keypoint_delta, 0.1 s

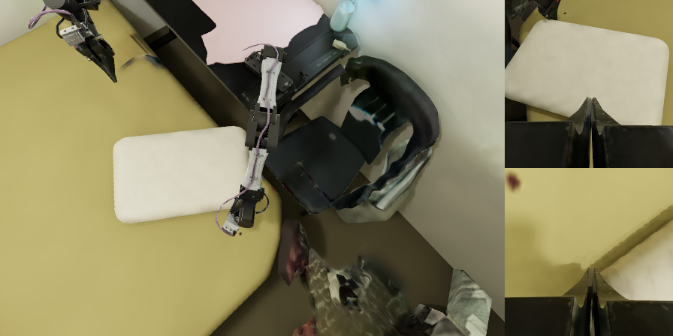R 14 1064 94, -33 89 -31, -87 -16 47, 0. L -386 673 468, 44 30 -85, -90 8 -43, 0. Camera 1111, 8 96 26, 100 -8 0

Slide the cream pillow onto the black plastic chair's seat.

R502489511509507515510508517 L497454519513485501512487504
